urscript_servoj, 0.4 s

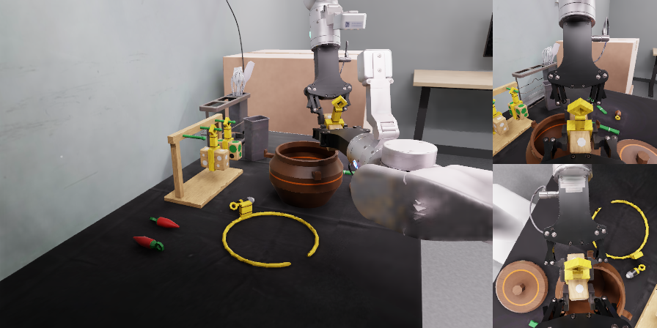R joints 106 15 -114 -70 46 11 70, 431 14 194, -19 32 -93, 85 53 1, 26. L joints -12 50 43 -106 -42 -8 -19, 412 41 176, 54 -84 -3, -84 -54 1, 33. Camera 275 695 364, 42 -83 -37, -90 -44 -2
servoj([1.8443, 0.2613, -1.9959, -1.2234, 0.8049, 0.1979, 1.2172]) # right
rq_move(161) # right
servoj([-0.2173, 0.8694, 0.7566, -1.8538, -0.7279, -0.1363, -0.3243]) # left
rq_move(135) # left

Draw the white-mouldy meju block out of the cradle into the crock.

servoj([1.8502, 0.2779, -1.9974, -1.2143, 0.7998, 0.1792, 1.2366]) # right
rq_move(255) # right
servoj([-0.1886, 0.9007, 0.7501, -1.8565, -0.7347, -0.1728, -0.3325]) # left
rq_move(173) # left
